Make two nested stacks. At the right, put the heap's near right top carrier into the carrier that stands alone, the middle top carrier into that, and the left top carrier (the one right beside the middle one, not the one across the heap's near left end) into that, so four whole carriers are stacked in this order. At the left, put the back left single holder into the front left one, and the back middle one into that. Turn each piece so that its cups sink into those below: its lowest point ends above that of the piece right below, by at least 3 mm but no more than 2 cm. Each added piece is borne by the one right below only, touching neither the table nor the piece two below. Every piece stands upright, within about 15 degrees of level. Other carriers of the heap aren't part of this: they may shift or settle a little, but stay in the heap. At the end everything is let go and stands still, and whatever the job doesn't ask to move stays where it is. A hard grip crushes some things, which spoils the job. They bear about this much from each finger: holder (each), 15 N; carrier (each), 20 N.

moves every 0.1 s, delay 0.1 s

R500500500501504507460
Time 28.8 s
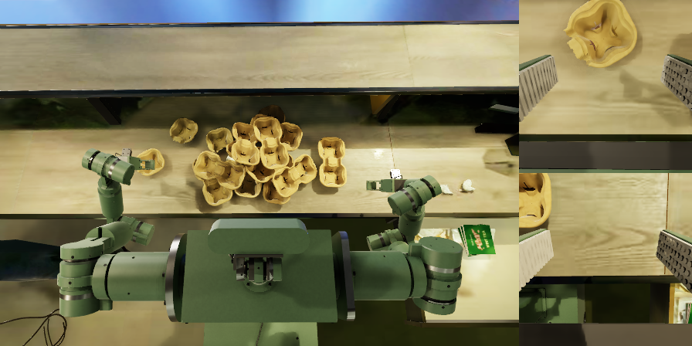C570 R602784344500595531600500500086e609772294 L384783359500595532600500501087e380767301

R499500500503508514460
R499500500503509516460e508506483
R499500500503510516465e511506481
R501500499503510515485
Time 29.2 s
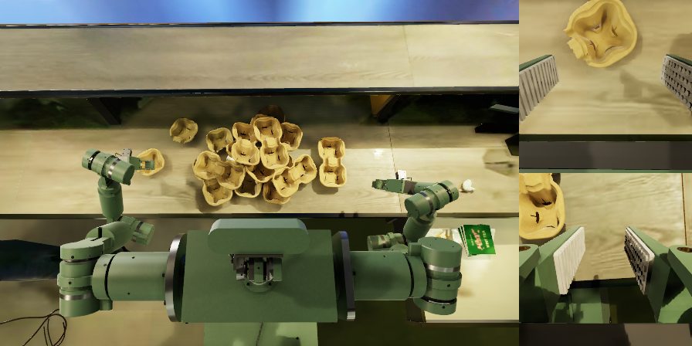C570 R601784344485592536597521489031e610773290 L384783359500595532600500501086e380767301

R500500499503509516500
R500500500502505509500
Re505501494
Re507500496
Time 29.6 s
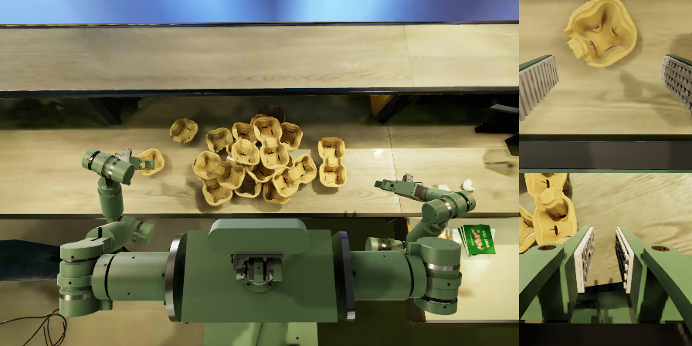C570 R601784344473587541591537481020e609776285 L384783359500595532600500501086e380767301

hold
hold
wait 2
R498501501e500500499
R493504502500502502500e497502494
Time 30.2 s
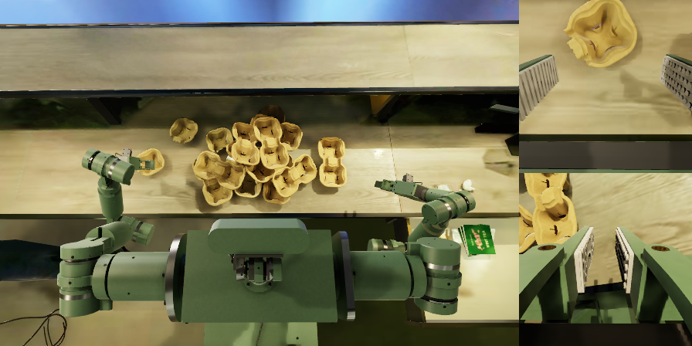C570 R601784344474587541591537481020e610776283 L384783359500595532600500501086e380767301

R487507504499504505500e494504487
R481511506499505506500e492505480
R476514507500506507500e488507472
R471516507500508509500e485506466
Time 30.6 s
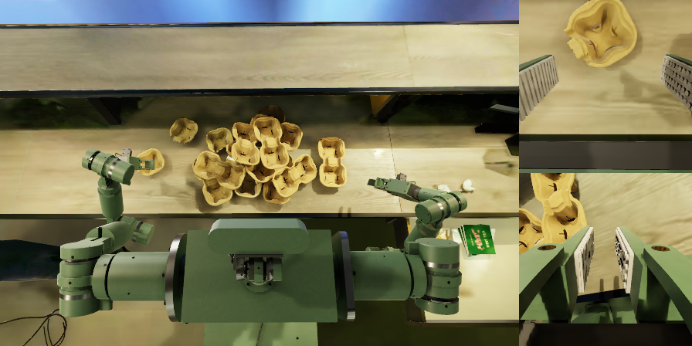C570 R596786347471586542588542476020e608777278 L384783359500595532600500501086e380767301

R468518506499510510500e483505462
R466519505499510511500e482503458
R464518504500511512500e481500454
R464517501500512512500e479496451
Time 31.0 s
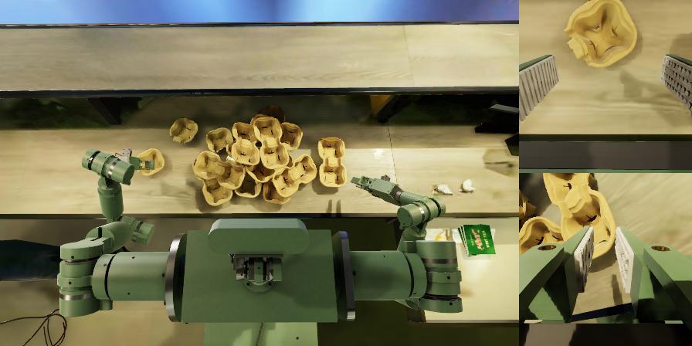C570 R581794351464580548574556463020e600779260 L384783359500595532600500501086e380767301

R464516499499513512500e478492451
R464513498500513513500e478489451
R466510497500513513500e478485451
R470507495500513513500e479482455
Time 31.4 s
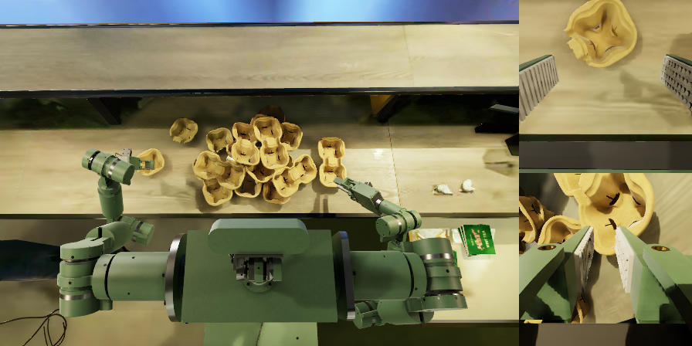C570 R565799351460572557553569450020e591775239 L384783359500595532600500501086e380767301

R472503495501512512500e480479457
R475501495501512511500e481477462
R479498495501511510500e482477467
R483496494500510510500e484478472
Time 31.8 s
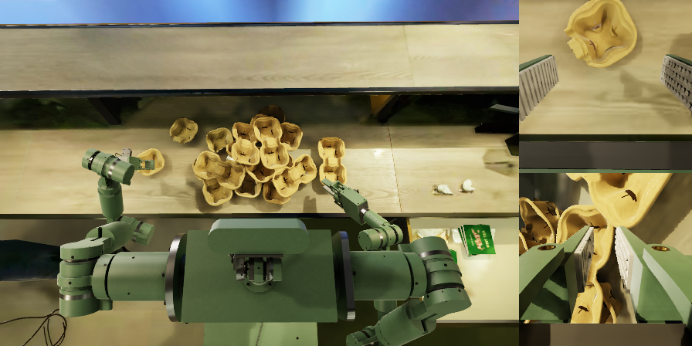C570 R555799350459563566529578444020e583767221 L384783359500595532600500501086e380767301

R486495496501509508500e487480477
R489495497501507506500e489483482
R492496496500504505500e492488488
R496497498500502503500e496493493
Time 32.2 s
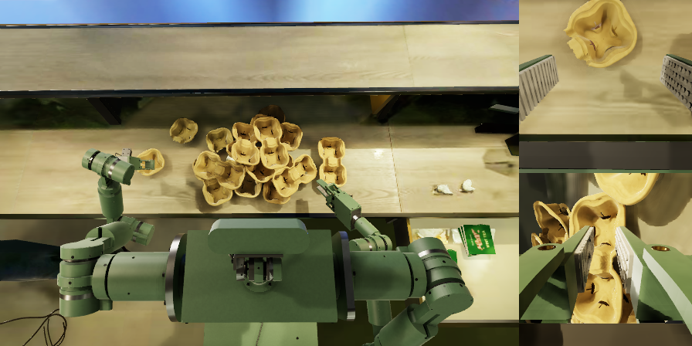C570 R549796349461558572514581443020e578759212 L384783359500595532600500501086e380767301

Re499497497
hold
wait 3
R498508504e499501501
R493526512e500507508
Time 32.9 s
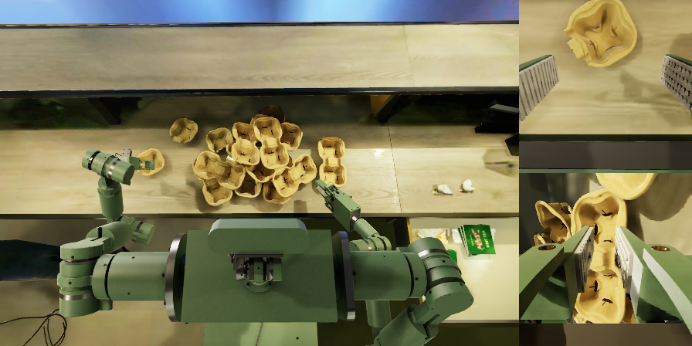C570 R549797349461557572511581442020e577758212 L384783359500595532600500501086e380767301

R491539518e502511513
R494533514e502509511
R498513506e501503504
R500502501
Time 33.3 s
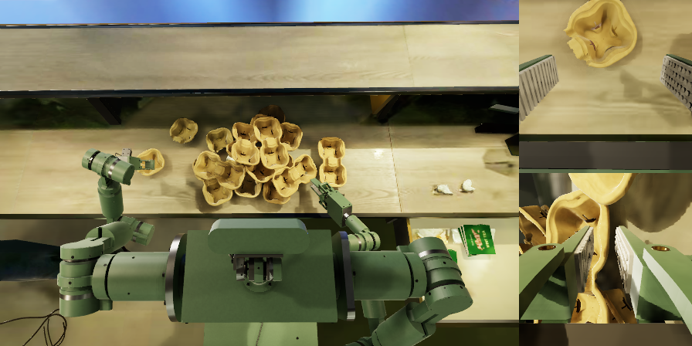C570 R546809354461557572511581442020e577762216 L384783359500595532600500501086e380767301

hold
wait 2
R498504505e496501503
R493510513e494506512
R492510515e495507513
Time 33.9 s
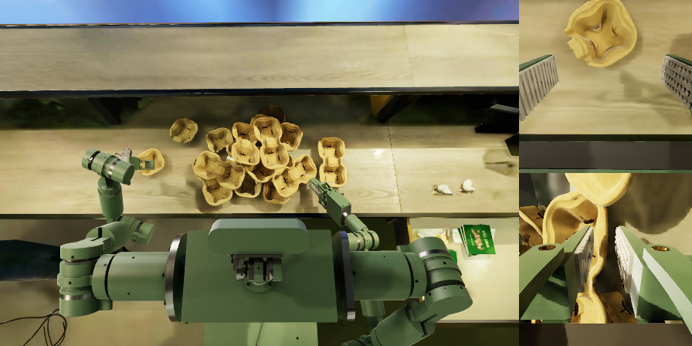C570 R545810355461557572511581442020e577762217 L384783359500595532600500501086e380767301

R497505508e498503506
hold
hold
hold
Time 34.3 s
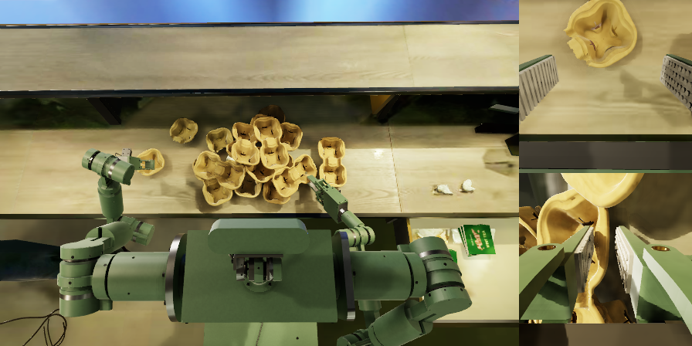C570 R543813359461557572511581442020e575764220 L384783359500595532600500501086e380767301

hold
R500500500500500499485
R500500500500500499485
R499500500500500500491
hold
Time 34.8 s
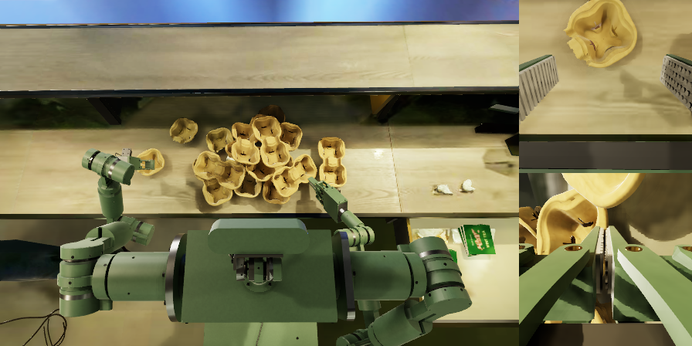C570 R543813359461557572512581442002e575764220 L384783359500595532600500501086e380767301

hold
hold
R501494496
R502487492
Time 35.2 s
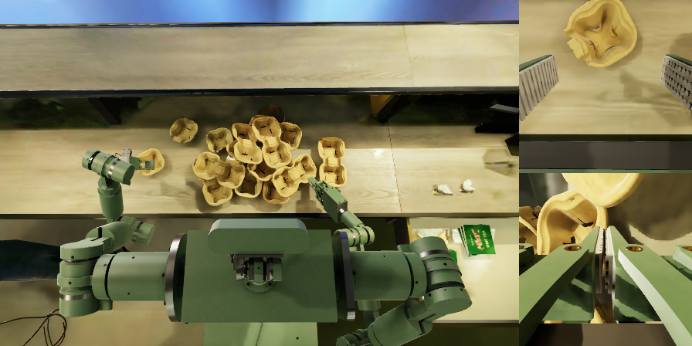C570 R543812359461557572512581442002e575764220 L384783359500595532600500501086e380767301

R503481488
R503477486
R512475503501495497500
R521473520502490494500
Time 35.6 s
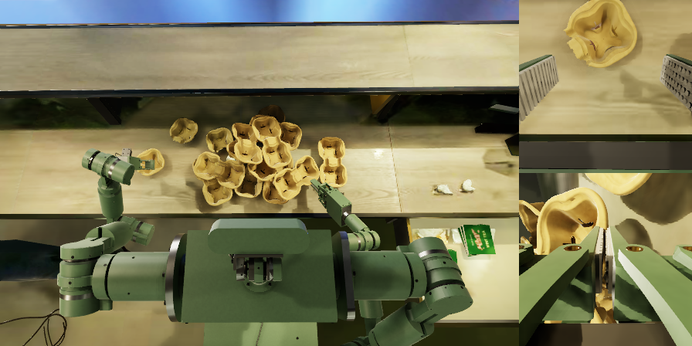C570 R545804355460558571514581442002e576763219 L384783359500595532600500501086e380767301

R526470529503489492500
R526470530502489492500
R526469530502488492500
R527469530503488492500
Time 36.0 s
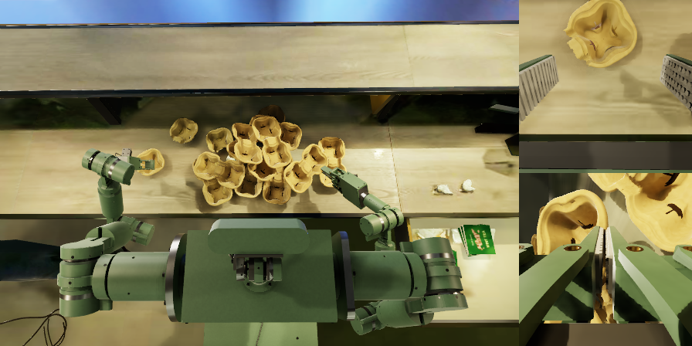C570 R555793365455561565532579448002e592776241 L384783359500595532600500501086e380767301

R517482519502494496500
R506494507
hold
hold
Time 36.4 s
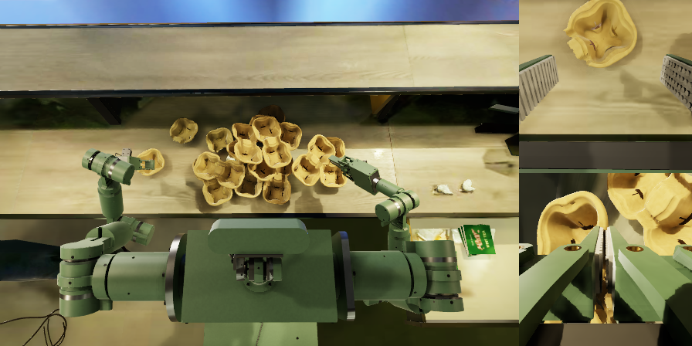C570 R560787371453562562540578452002e601779258 L384783359500595532600500501086e380767301

hold
R498502502501498498500e503500504
R495509508502490493500e513499517
R495517515502481488500e527497535
R503520522502476484500e537491548
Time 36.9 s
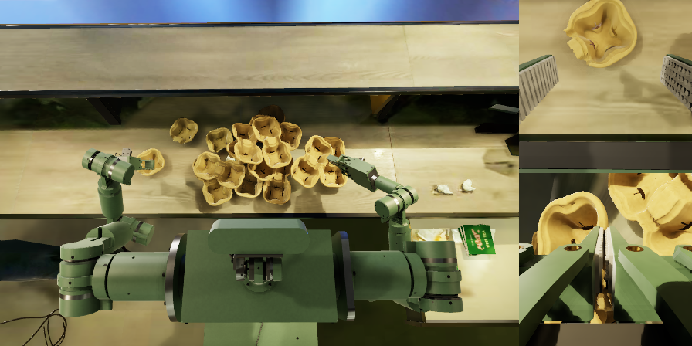C570 R559789372451564560547577456002e604779261 L384783359500595532600500501086e380767301

R515519526503474483500e543484554
R529512530503476484500e545477552
R539503530503480487500e543471548
R542494528503484490500e538470539
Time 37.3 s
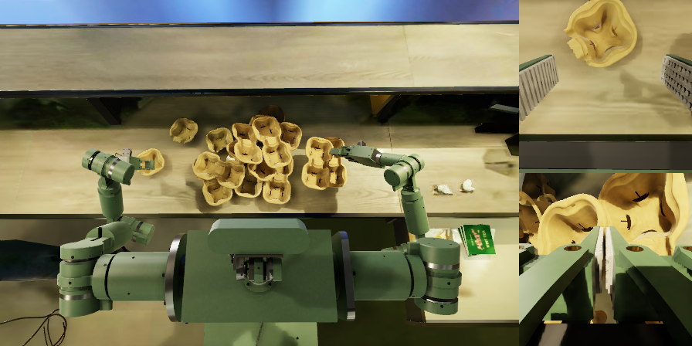C570 R564797382448574543576563483002e621772283 L384783359500595532600500501086e380767301

R537490521502489493500e529474528
R524491513502494497500e517483516
R510496506e506494505
R502499501
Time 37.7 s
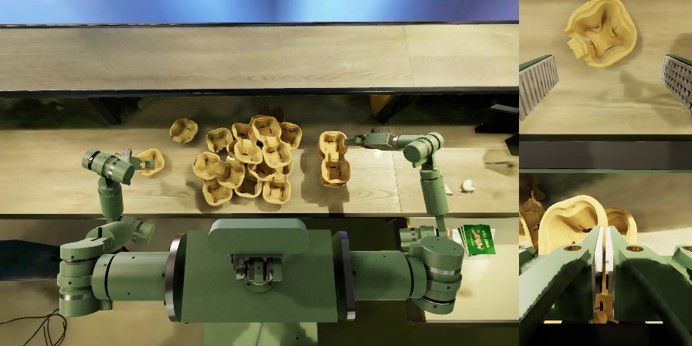C570 R578794392449578536583555500002e633762295 L384783359500595532600500501086e380767301

hold
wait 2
R500511500e499503497
R501532499500501500500e496508487
R502536498e496509484
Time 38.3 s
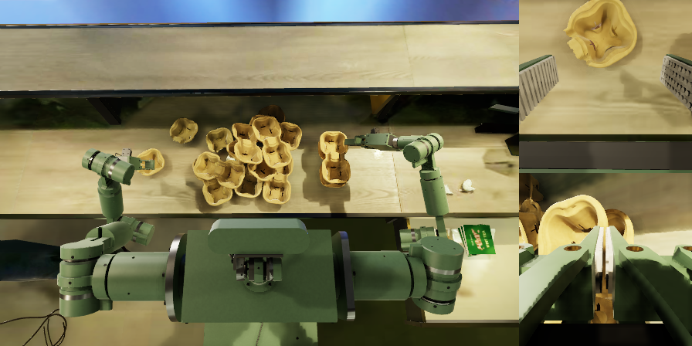C570 R578797392449577537583555500002e633763294 L384783359500595532600500501086e380767301

R501519497e498504493
R500504499
hold
hold
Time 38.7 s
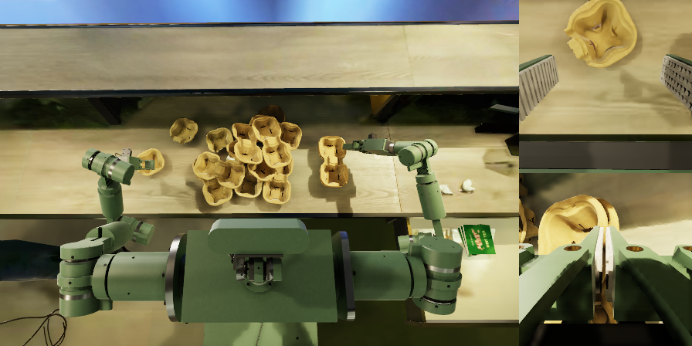C570 R579804391449578537583555499002e632765290 L384783359500595532600500501086e380767301

hold
R500499499500500500520
R499498499500500500520
R501494498500500500515
R503490496
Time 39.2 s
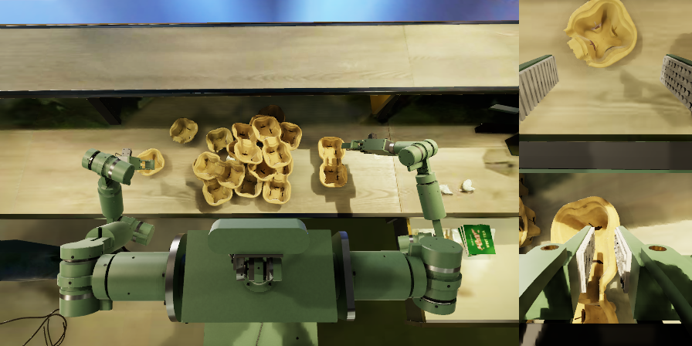C570 R579803391449578537583555499019e633765290 L384783359500595532600500501086e380767301

R508484493e515491498
R512480491e519489497
R511479493
R506477497
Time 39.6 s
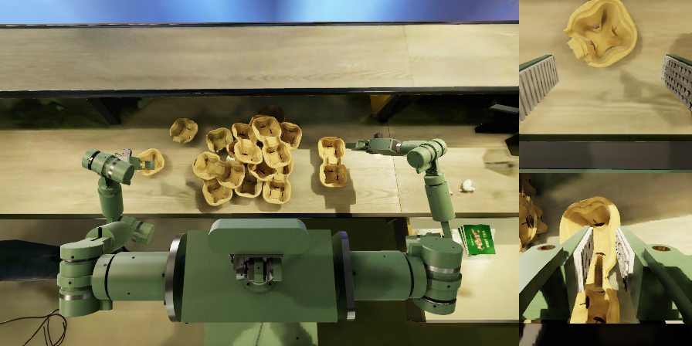C570 R582796388449578537583555499020e637762290 L384783359500595532600500501086e380767301

R502486499
R500496500
hold
hold
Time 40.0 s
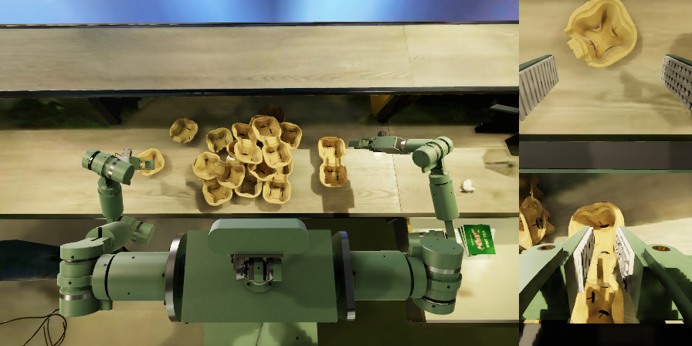C570 R583792388449577537583555499020e638761292 L384783359500595532600500501086e380767301

R482500500500497501500e497500505
R437499501501488505500e488499517
R393496496502480510500e479498529
R377493486503476511500e473496533
R391493480502479509500e474494531
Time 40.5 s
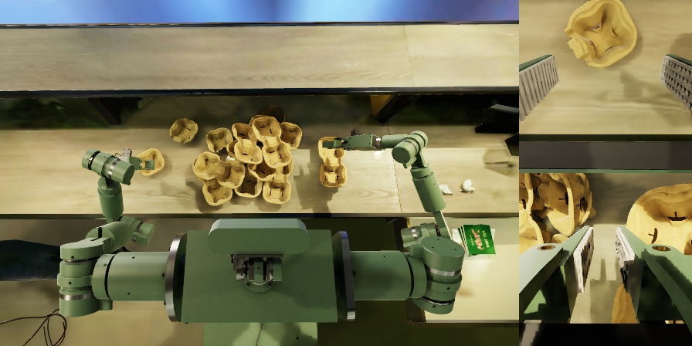C570 R550791386434571526575563518020e633760299 L384783359500595532600500501086e380767301

R430496483501486505500e482495521
R474498493501494501500e493498508
R495499499
hold
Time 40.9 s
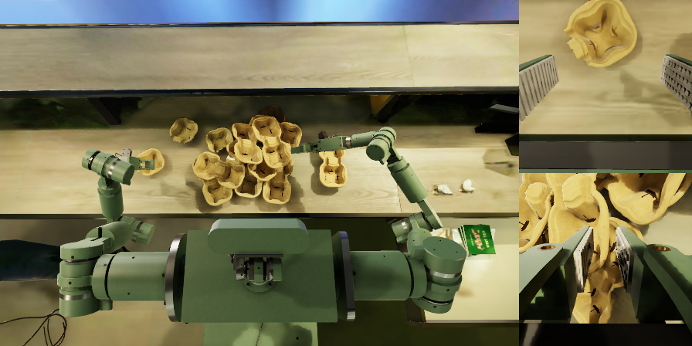C570 R526789380426566515567568531020e626758306 L384783359500595532600500501086e380767301

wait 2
R494506502e496503499
R482518506502500500500e488506500
R479520505e487506500
R489510501e493503500
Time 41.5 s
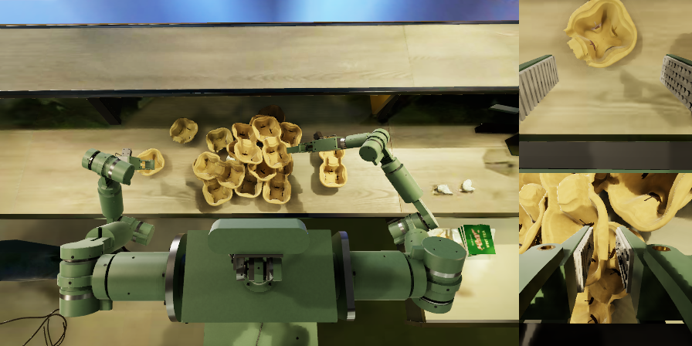C570 R521793382427566517567567532020e623759307 L384783359500595532600500501086e380767301

R498502500
hold
hold
hold
R500500500501499500485
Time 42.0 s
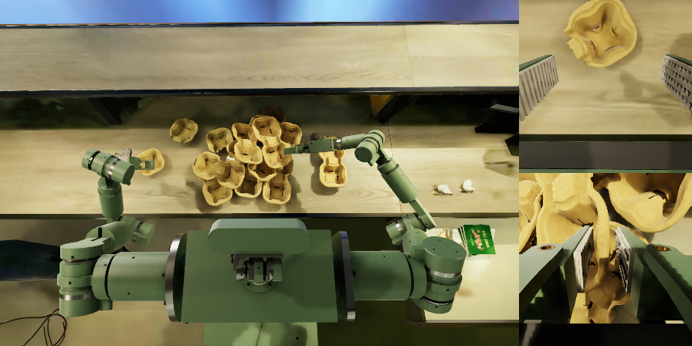C570 R520795382427566516567567532020e622760307 L384783359500595532600500501086e380767301

R500500500500499500485
R500500500500500500491
hold
hold
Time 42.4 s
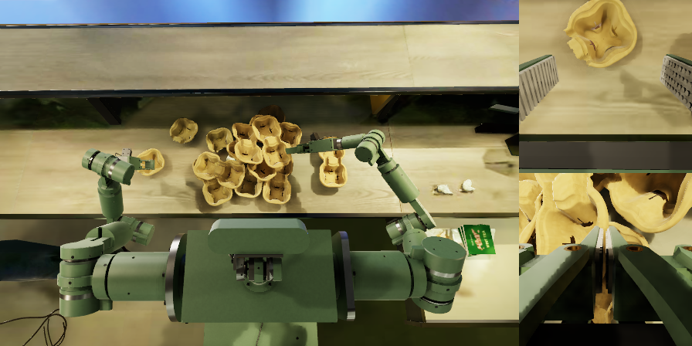C570 R520795382426566516567567533002e622760307 L384783359500595532600500501086e380767301

hold
R501493501
R502485502
R503477503
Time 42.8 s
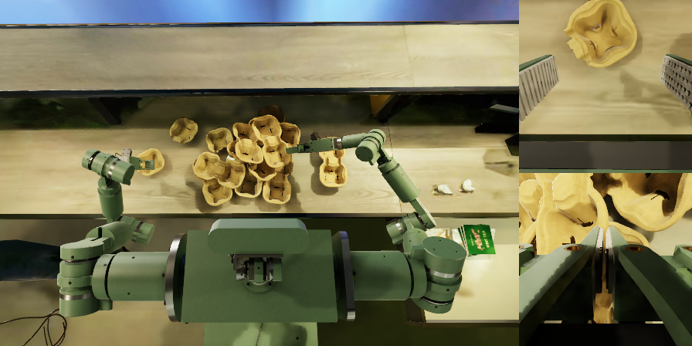C570 R520793382426566516567567533002e622759307 L384783359500595532600500501086e380767301

R503473504
R518471497499506497500
R533471490498512494500e526490496
R521484494499508496500e518493496
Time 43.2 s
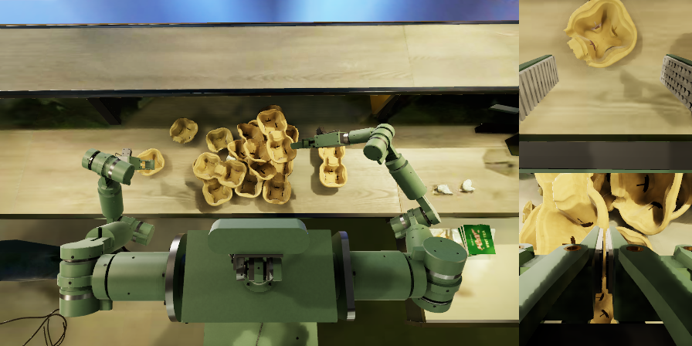C570 R526782381430568520571565527002e625756310 L384783359500595532600500501086e380767301

R505496499
hold
hold
hold
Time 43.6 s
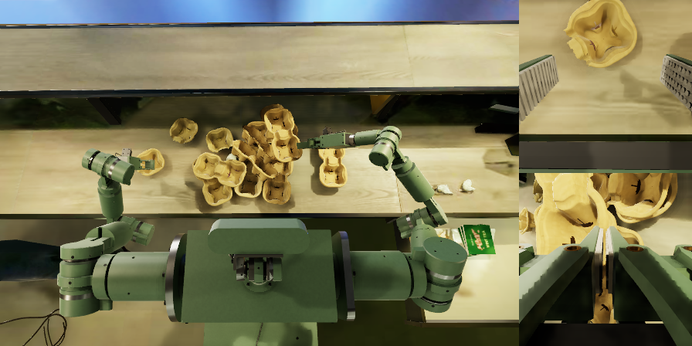C570 R529779380432570522574564523002e629755309 L384783359500595532600500501086e380767301

hold
hold
R515503497499502500500e508504489
R551510486497508499500e527509465
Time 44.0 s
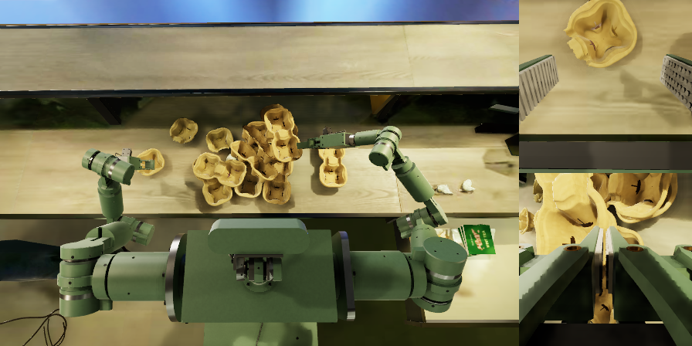C570 R530779380432570523574564523002e631755307 L384783359500595532600500501086e380767301

R588516472496515497500e545509438
R606516462497517493500e552501424
R597510459498514490500e545490431
R563504470498509492500e528488456
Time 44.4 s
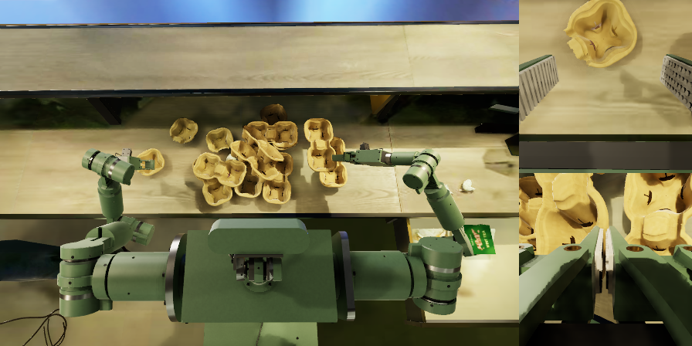C570 R567784368443576532581559505002e646756285 L384783359500595532600500501086e380767301

R525501488499504496500e511494483
R504500498
hold
hold
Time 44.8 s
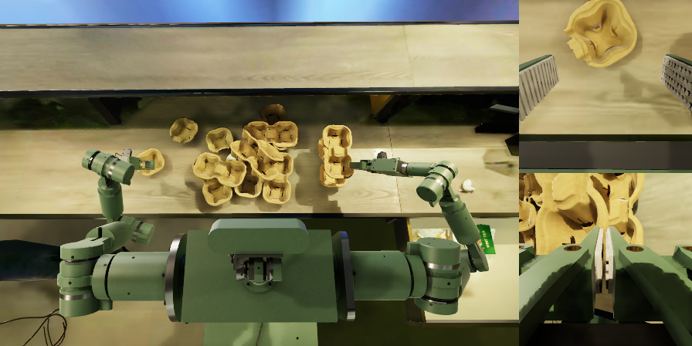C570 R578785363449579535584554499002e652754275 L384783359500595532600500501086e380767301

hold
R499519502e497505491
R499555502e491513474
R500563496e489514470
R500533494e494507484
R500508498
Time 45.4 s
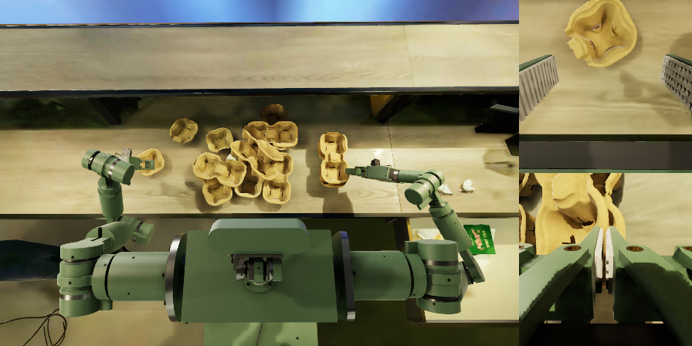C570 R578802364449579535584554499002e650758268 L384783359500595532600500501086e380767301

hold
hold
hold
R500498499500499500520
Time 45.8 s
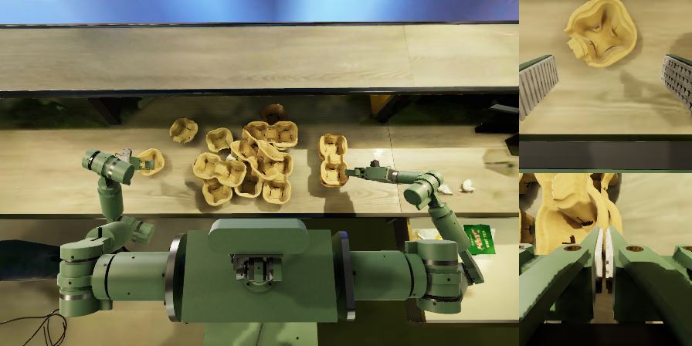C570 R578804363449579535584554499002e650758267 L384783359500595532600500501086e380767301

R499497499500499500520
R501493498500500500515
R503490496
R508485494
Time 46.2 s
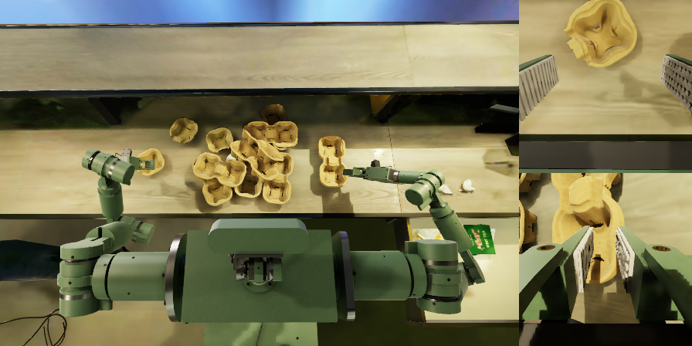C570 R578802363449579534584554500021e650758268 L384783359500595532600500501086e380767301

R512480492
R510478494
R506478497
R503487500
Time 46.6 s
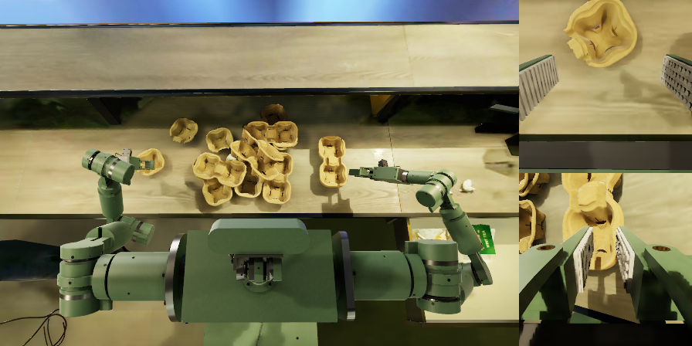C570 R582793360449579534584554500021e654754267 L384783359500595532600500501086e380767301

R501496501
hold
hold
R498501502e497503502
R491504509500499501500e490509510
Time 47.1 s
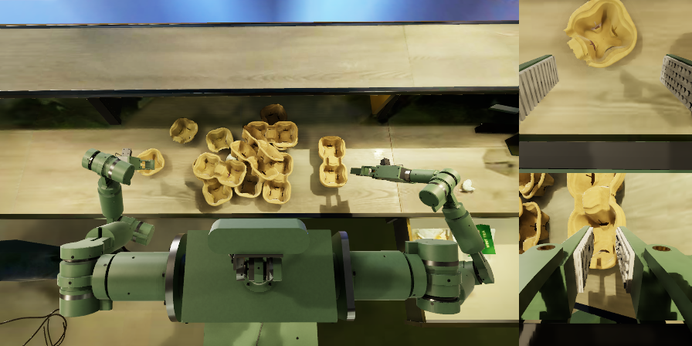C570 R582791360449579534584554500021e653754269 L384783359500595532600500501086e380767301

R480508517499498502500e479517522
R469509524499497502500e468522534
R455508529499494502500e457523544
R441505531499491501500e448519553
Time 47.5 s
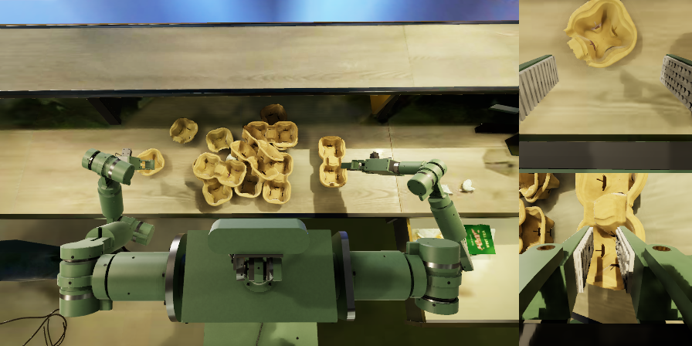C570 R572795368446579531583556502021e643761280 L384783359500595532600500501086e380767301

R429499530500488500500e439511559
R421493525500485498500e433502560
R416485518501483495500e429491559
R416478512503482492500e427480554
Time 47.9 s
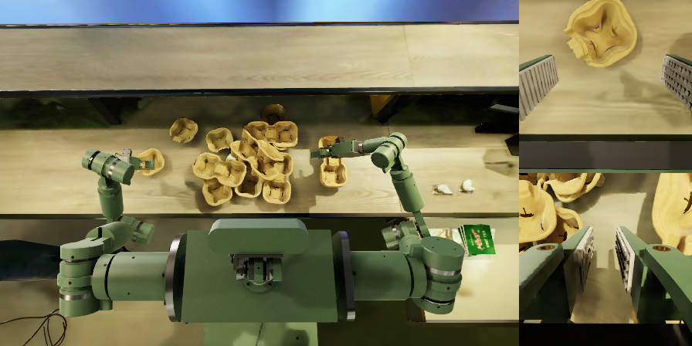C570 R542795378444580519583554517021e616764303 L384783359500595532600500501086e380767301

R422474505504482490500e429472546
R430471498504483489500e434468536
R442471495505485489500e442467526
R455475493506487490500e453471517
